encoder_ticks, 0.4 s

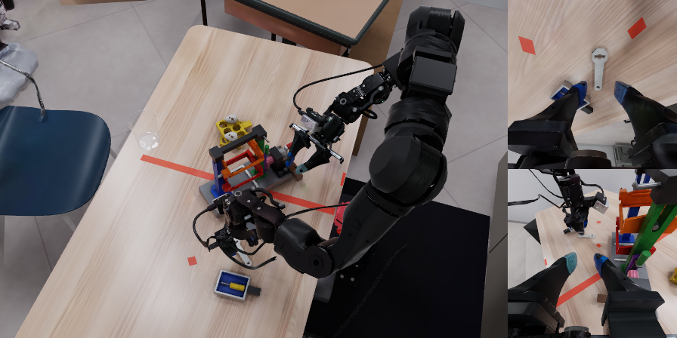R joints -4 41 -46 91 22 21 12, 207 -14 135, 44 84 -31, 85 -50 -15, 28. L joints -25 -28 40 68 -32 -18 73, 274 179 45, 1 0 -100, -66 -76 -1, 41. Camera 99 646 1151, 16 -52 -84, -95 -30 0
2000,2511,1529,3081,2302,2287,2181,28,1764,1728,2507,2820,1685,1847,2883,41

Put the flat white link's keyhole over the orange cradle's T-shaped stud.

2033,2407,1482,2855,2175,2347,2578,23,1763,1728,2507,2817,1685,1847,2882,40
